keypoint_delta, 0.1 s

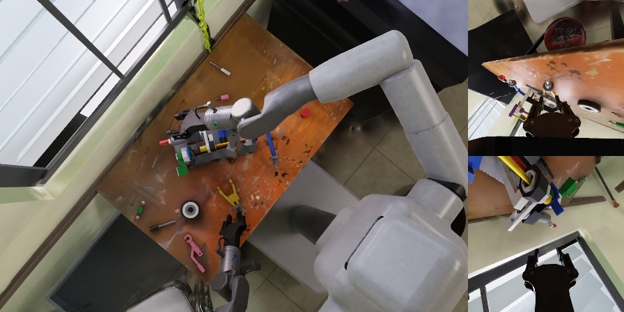R -151 1095 156, -77 64 0, -32 -38 -87, 48. L 14 1270 -108, 8 73 68, -79 46 -40, 31. Camera 1330, 1 100 7, 100 -1 0

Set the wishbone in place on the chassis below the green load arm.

R500500500499498496501502504 L504503494500505495505499501
